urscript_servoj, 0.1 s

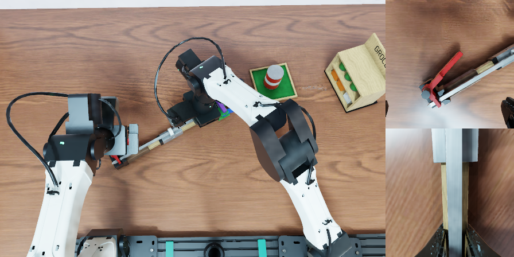R joints 37 138 112 -62 -12 -84, 360 51 22, -10 18 -98, 87 49 0, 16. L joints 1 68 51 -50 2 2, 267 253 156, 41 -1 -91, -1 -100 1, 93. Camera 22 31 905, 33 3 -94, 0 -100 -4
servoj([0.6479, 2.4073, 1.9466, -1.0770, -0.2144, -1.4619]) # right
rq_move(213) # right
servoj([0.0119, 1.1834, 0.8946, -0.8781, 0.0366, 0.0267]) # left
rq_move(3) # left

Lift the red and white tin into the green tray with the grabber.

servoj([0.6418, 2.4095, 1.9358, -1.0682, -0.1944, -1.4463]) # right
rq_move(255) # right
servoj([0.0238, 1.1755, 0.8936, -0.8853, 0.0310, 0.0145]) # left
rq_move(0) # left
